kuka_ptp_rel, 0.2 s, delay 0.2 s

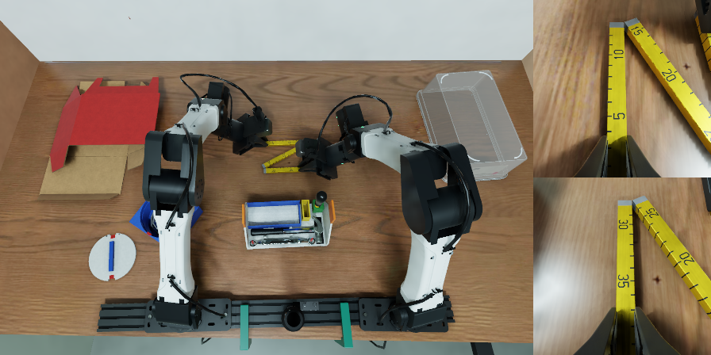R joints 14 126 77 -30 -47 -73, 380 -35 20, -2 74 -67, 100 3 0, 12. L joints -7 141 102 -43 48 78, 464 74 15, 2 -75 -66, -100 -3 0, 13. Camera 32 53 820, 37 2 -93, 0 -100 -2

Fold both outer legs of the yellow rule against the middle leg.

R: PTP_REL {A1 0.07, A2 1.19, A3 1.38, A4 -0.08, A5 0.02, A6 0.06}
R: GRIP(0.0)
L: PTP_REL {A1 -0.23, A2 -0.57, A3 -1.68, A4 1.47, A5 -0.05, A6 -0.40}
L: GRIP(0.0)
